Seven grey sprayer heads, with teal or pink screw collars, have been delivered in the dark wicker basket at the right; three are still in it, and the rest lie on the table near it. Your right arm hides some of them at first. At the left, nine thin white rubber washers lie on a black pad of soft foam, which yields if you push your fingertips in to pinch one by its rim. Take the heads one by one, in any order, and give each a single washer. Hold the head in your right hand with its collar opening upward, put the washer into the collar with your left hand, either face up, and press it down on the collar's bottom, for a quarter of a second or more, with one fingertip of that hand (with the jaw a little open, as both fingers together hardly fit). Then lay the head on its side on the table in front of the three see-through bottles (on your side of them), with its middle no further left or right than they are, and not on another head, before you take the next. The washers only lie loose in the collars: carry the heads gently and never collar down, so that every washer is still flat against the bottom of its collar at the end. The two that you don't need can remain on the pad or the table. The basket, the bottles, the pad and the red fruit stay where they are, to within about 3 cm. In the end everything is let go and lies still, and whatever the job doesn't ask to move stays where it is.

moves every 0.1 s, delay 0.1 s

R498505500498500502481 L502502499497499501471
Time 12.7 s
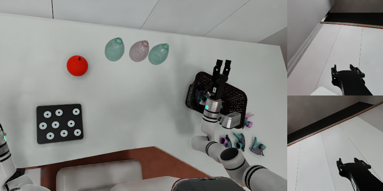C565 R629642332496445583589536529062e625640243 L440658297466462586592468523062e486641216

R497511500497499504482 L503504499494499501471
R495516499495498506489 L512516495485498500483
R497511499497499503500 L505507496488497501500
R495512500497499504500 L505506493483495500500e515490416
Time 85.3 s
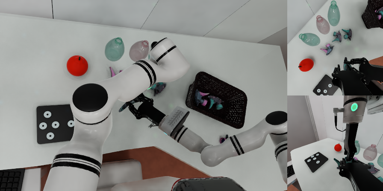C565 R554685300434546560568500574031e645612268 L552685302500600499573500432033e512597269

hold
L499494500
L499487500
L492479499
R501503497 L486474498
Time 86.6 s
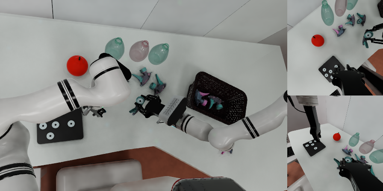C565 R566690300455577544557487581031e630585280 L514690284500600500585500447033e471609257

R520503504491492479490e405424504 L469546477499496500500e478525464
R513499509493489479490 L477542482e487521469
R512501506491487480490 L488530487
R517505502489489480490 L493519491
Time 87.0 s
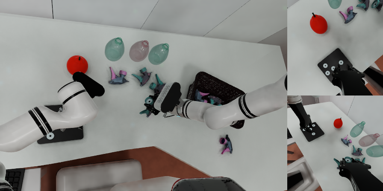C565 R576692301477594527543485589031e603563280 L504706277499600500587501450033e463617246

R521507502488490480490 L499509496
R520508500487490481490 L500503496
R522511500486491481490 L501501498
R522513498485490481490 L501501498
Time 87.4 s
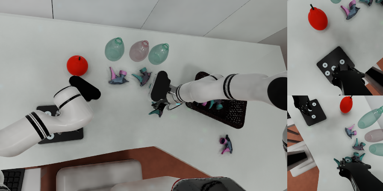C565 R585695303503600508527492596031e591565277 L503708276500600500587500450033e463618244

R522520497485491483490e502545510 L501500498
R522526496486492484490e509559510 L501500498
R521532497491495489490 L501500498
R509537492495499496490
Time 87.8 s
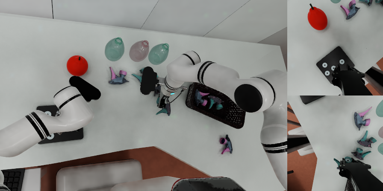C565 R592703304522597494516503599031e590580279 L503708276500600500587500450033e463618244

R503530492497500499490
R502521495
R502514497
R502511497
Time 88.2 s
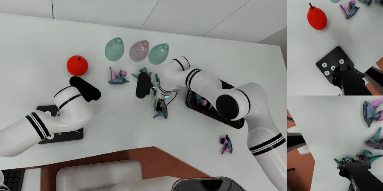C565 R593714303524597491515506599031e591595278 L504708276500600500587500450033e463618244

R501506498
R501503499
hold
hold
